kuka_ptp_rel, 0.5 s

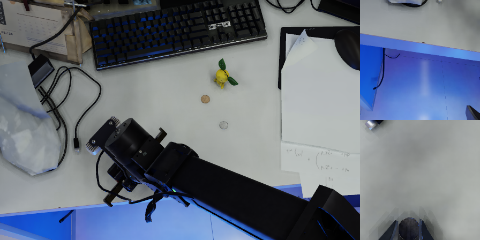R joints 43 124 87 -17 -1 0, 384 68 13, 39 37 -84, 69 -72 0, 18. L joints -26 27 0 -7 -11 -22, 216 232 32, 80 -16 -58, -5 -98 21, 88. Camera 148 -1 736, 40 -7 -91, -16 -99 1

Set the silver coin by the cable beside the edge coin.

R: PTP_REL {A1 -0.04, A2 0.24, A3 -0.15, A4 0.42, A5 -0.10, A6 0.03}
R: GRIP(0.0)
